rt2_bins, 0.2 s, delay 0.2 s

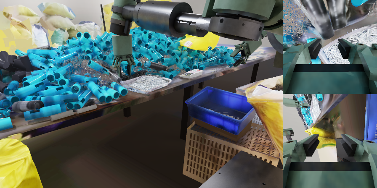R 334 -291 131, 18 80 -57, -12 -56 -82, 54. L 668 199 71, 1 -6 -100, -21 -98 5, 42. Camera -139 767 329, 71 -61 -35, -65 -76 0

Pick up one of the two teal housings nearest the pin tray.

0 128 128 128 128 128 128 68 129 131 128 128 128 128 105
